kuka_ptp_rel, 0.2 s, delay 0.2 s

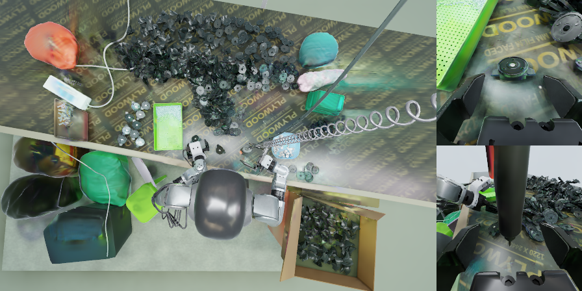R joints 10 -22 -9 -11 20 -12 77, 173 -102 117, 37 92 -13, 93 -38 -1, 82. L joints 4 35 -43 -28 -43 4 69, 199 145 19, 74 27 -61, 34 -94 0, 82. Camera 144 27 851, 6 1 -100, 11 -99 0

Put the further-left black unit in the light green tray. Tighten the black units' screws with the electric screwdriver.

R: PTP_REL {A1 0.10, A2 -0.19, A3 -0.07, A4 0.08, A5 0.16, A6 -0.14, A7 0.05}
L: PTP_REL {A1 0.26, A2 0.03, A3 0.03, A4 -0.38, A5 -0.01, A6 0.14, A7 0.08}
